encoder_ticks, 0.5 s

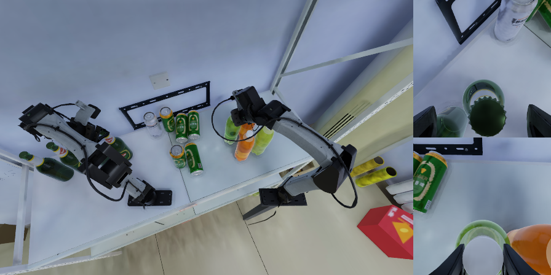R joints 41 83 80 -51 11 14, 306 -86 252, 57 24 -78, 39 -92 0, 30. L joints 57 89 96 -93 34 81, 224 481 271, 49 -26 -83, -43 -90 2, 71. Camera -171 50 929, 47 -1 -88, -1 -100 0
2518,2988,2960,1472,2178,2211,30,2695,3063,3139,990,2431,2970,71

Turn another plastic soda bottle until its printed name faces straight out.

2437,2973,2946,1465,1969,1963,26,2835,3084,3210,987,2459,2923,72
